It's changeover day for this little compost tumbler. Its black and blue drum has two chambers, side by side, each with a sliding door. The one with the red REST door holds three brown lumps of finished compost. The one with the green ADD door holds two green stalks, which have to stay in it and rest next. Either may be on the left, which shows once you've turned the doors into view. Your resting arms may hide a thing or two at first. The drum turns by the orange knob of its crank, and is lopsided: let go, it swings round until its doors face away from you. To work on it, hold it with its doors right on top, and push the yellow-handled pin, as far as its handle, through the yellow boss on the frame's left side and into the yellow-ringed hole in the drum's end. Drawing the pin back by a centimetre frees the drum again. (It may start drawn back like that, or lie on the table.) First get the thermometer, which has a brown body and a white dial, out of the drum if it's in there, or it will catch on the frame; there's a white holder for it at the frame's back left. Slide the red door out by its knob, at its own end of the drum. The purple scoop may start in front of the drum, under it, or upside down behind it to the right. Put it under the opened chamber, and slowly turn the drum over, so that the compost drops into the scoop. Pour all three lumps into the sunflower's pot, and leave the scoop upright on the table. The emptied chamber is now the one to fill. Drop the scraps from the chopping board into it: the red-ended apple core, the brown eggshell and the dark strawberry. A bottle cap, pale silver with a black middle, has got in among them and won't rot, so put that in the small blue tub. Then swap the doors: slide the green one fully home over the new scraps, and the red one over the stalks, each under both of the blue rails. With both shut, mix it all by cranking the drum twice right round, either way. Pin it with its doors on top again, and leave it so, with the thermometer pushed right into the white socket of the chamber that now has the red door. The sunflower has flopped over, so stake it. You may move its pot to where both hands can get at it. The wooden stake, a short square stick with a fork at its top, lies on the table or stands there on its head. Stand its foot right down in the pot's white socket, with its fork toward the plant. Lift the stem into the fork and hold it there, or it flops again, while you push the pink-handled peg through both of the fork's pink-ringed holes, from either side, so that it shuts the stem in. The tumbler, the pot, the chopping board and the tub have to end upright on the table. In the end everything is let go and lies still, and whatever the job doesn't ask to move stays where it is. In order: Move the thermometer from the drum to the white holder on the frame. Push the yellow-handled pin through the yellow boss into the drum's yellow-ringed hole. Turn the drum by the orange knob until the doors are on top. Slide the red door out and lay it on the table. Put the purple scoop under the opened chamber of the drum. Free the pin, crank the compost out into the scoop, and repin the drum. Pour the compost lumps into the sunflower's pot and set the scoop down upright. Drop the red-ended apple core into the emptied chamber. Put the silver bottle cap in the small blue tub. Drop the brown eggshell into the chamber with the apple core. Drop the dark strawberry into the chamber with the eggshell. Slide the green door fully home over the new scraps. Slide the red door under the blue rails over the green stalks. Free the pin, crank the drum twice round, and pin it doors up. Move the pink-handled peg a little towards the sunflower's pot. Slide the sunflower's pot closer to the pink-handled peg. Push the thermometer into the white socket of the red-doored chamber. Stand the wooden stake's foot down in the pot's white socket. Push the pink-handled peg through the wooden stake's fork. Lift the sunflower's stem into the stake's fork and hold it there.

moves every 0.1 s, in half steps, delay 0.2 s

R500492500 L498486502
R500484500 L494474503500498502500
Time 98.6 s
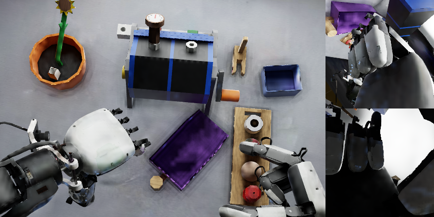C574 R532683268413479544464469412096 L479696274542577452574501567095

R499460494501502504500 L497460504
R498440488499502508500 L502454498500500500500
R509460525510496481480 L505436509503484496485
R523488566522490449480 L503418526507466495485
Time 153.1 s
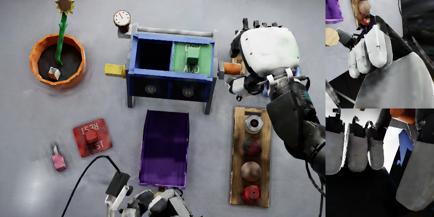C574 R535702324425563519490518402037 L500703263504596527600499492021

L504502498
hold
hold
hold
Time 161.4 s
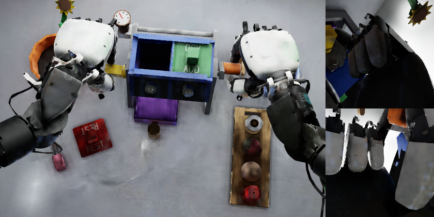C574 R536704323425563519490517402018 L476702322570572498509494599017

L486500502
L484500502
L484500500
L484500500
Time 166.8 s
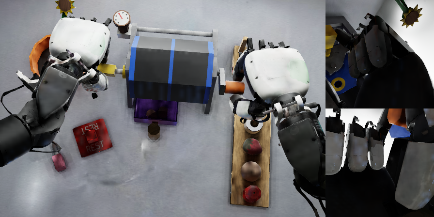C574 R534691308425563519490518402018 L472702322565576499509494599017

R501546494
R501548504
R502548514
R501540526
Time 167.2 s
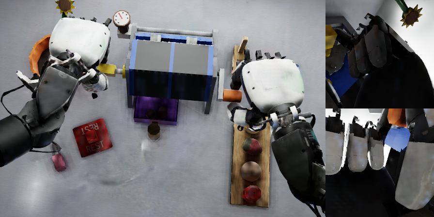C574 R534699307425563519490518402018 L472702322565576499509494599017

R502534532
R505524538
R505518542
R504506544
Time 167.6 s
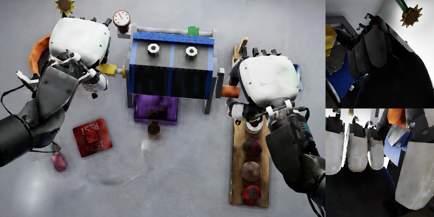C574 R535705312425563519490518402018 L472702322565576499509494599017

R504496544
R503488536
R504482528
R502488514
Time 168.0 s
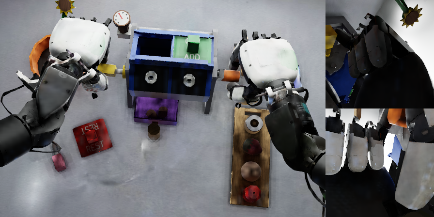C574 R535705320425563519490518402018 L472702322565576499509494599017

R501494506
hold
hold
hold
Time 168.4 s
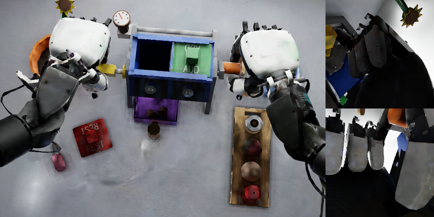C574 R535704323425563519490517402018 L472702322565576499509494599017

L508500497
L518500496
L524500495
L526502495
L521502493
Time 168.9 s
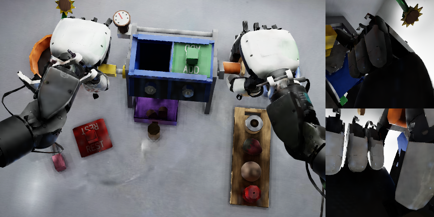C574 R535704323425563519490517402018 L473702322565576499508494599017

L515502494
L511502495
L510502497
L510502497
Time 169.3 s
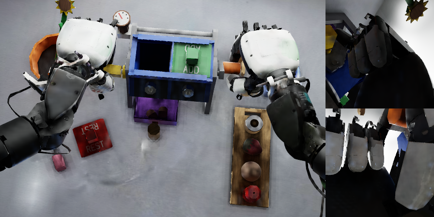C574 R535704323425563519490517402018 L475702322565576500508494599017

L508502497
L507502495
L506502497
L506500497
L504500498
hold
L504500498
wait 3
R500500500500500500529 L502500498500500500526
R500500500500500500529 L502500498500500500526
R500500500500500500523 L502500498500500500518
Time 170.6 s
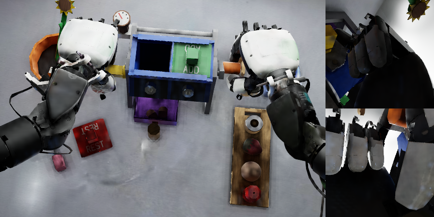C574 R535704323425563518490517402018 L476702322565576499508494599017

R502504498498500500514 L493500507502496502512
R501506496498500500509 L487498510502496502508
R502506498498500500507 L485498510502496504506
R502504498500500500505 L485496510502496504505
